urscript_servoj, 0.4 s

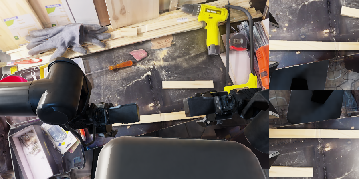R joints -28 -67 67 -148 7 62 57, 235 -173 110, -4 26 -97, 99 16 0, 62. L joints -44 52 -71 -143 88 84 30, 189 112 111, 4 -26 -97, -99 -16 0, 63. Camera 151 36 836, 19 1 -98, 5 -100 0
servoj([-0.4925, -1.1711, 1.1618, -2.5912, 0.1164, 1.0737, 0.9952]) # right
rq_move(106) # right
servoj([-0.7767, 0.9141, -1.2320, -2.5020, 1.5306, 1.4721, 0.5156]) # left
rq_move(105) # left

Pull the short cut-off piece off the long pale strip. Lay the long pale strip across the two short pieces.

servoj([-0.4233, -1.0906, 1.2365, -2.4379, 0.1673, 1.0063, 0.8859]) # right
rq_move(121) # right
servoj([-0.7675, 0.7502, -1.4114, -2.3292, 1.2905, 1.3873, 0.4387]) # left
rq_move(121) # left
